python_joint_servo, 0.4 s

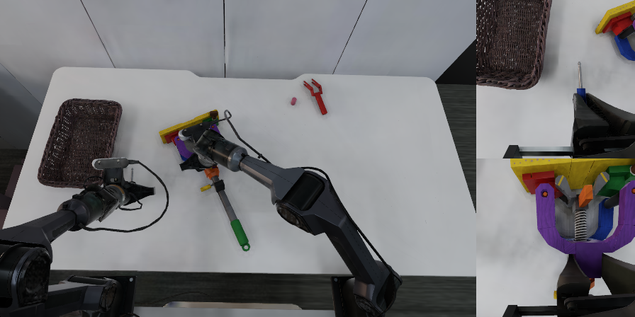R joints 50 141 -113 -13 54 33, 368 82 47, 24 10 -97, 40 -92 1, 36. L joints -7 86 -23 33 7 -43, 265 292 78, 42 3 -91, 9 -100 1, 13. Camera -9 15 903, 41 -3 -91, -1 -100 3
right.servo_j([0.867, 2.455, -1.967, -0.233, 0.936, 0.572])
right.gripper.move(0.036)
left.servo_j([-0.114, 1.497, -0.402, 0.582, 0.126, -0.759])
left.gripper.move(0.013)

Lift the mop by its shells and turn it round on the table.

right.servo_j([0.868, 2.471, -1.959, -0.233, 0.919, 0.576])
right.gripper.move(0.000)
left.gripper.move(0.000)
